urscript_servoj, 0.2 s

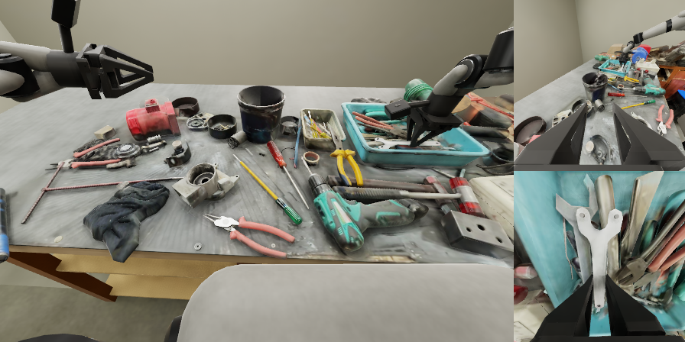R joints -105 49 -112 -68 32 1 -65, 489 -362 43, 1 0 -100, 100 -6 1, 18. L joints -91 82 -92 -85 90 -17 -73, 469 276 225, 37 -91 -17, -93 -37 0, 39. Torso joints 679. Base. Camera 62 61 364, 70 0 -71, 0 -100 0
servoj([-1.8271, 0.8568, -1.9608, -1.1795, 0.5539, 0.0171, -1.1317]) # right
rq_move(205) # right
servoj([-1.5910, 1.4268, -1.6082, -1.4911, 1.5701, -0.2963, -1.2780]) # left
rq_move(144) # left
set_torso([0.679])
set_base([0.000, 0.000, 0.0000])

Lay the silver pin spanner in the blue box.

rq_move(175) # right
rq_move(143) # left
set_base([0.000, 0.000, 0.0002])
